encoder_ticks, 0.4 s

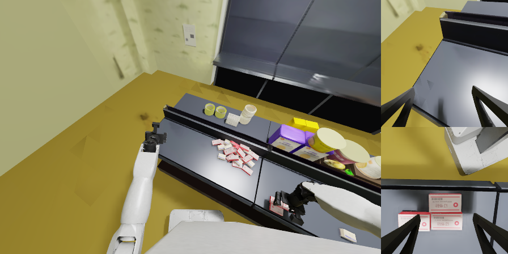R joints 16 -78 39 101 49 37 41, 196 -463 70, -27 13 -96, 42 91 0, 81. L joints -5 9 1 -96 0 40 1, 605 294 178, 79 7 -61, -1 -99 -14, 89. Torso joints -135. Base. Camera 158 60 896, 58 1 -82, 2 -100 0
2231,1158,2486,3197,2610,2467,2512,81,1994,2146,2055,951,2047,2501,2059,89,-135,0,0,2048

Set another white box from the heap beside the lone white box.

2232,1158,2487,3198,2608,2466,2512,81,1994,2146,2055,951,2047,2501,2059,89,-135,0,0,2048
